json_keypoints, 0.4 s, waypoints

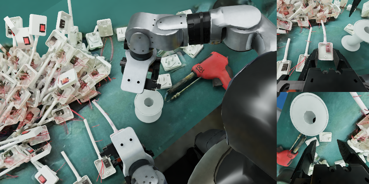R 286 -8 54, -14 16 -98, 78 63 -1, 54. L 203 113 40, 76 -10 -64, -15 -99 -1, 35. Camera 63 165 770, 27 -20 -94, -62 -78 -1
{"right": {"points": [303.2, -27.9, 171.6, 257.4, -31.7, 54.7, 315.3, 14.8, 54.1]}, "left": {"points": [111.6, 125.8, 117.0, 198.6, 86.1, 39.4, 206.6, 140.6, 40.1]}}

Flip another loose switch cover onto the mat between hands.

{"right": {"points": [301.6, -27.2, 155.9, 255.8, -32.0, 39.0, 313.9, 14.8, 38.1]}, "left": {"points": [112.4, 126.7, 107.6, 200.1, 90.2, 30.2, 207.1, 138.3, 30.8]}}
